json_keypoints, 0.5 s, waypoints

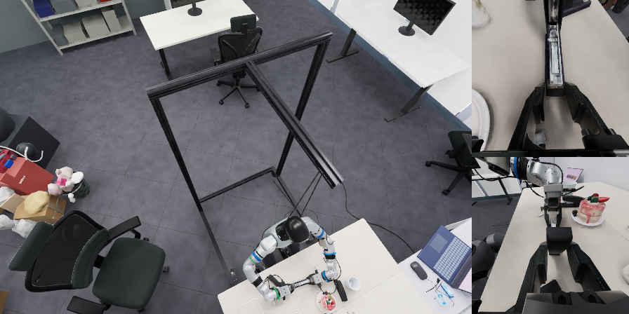R 269 -109 94, 16 92 -35, 98 -18 -2, 27. L 295 27 11, -15 -74 -66, -98 19 1, 31. Camera 138 -433 1800, -44 23 -87, 47 88 0
{"right": {"points": [249.2, -219.8, 135.4, 245.8, -104.9, 94.0, 291.5, -113.2, 93.1]}, "left": {"points": [313.3, 115.4, 90.1, 270.1, 31.8, 11.5, 319.8, 22.1, 10.8]}}

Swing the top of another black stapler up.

{"right": {"points": [247.1, -239.9, 119.5, 246.7, -124.1, 81.4, 288.6, -132.0, 80.8]}, "left": {"points": [313.9, 115.7, 90.0, 277.6, 30.7, 11.1, 315.1, 23.7, 10.7]}}
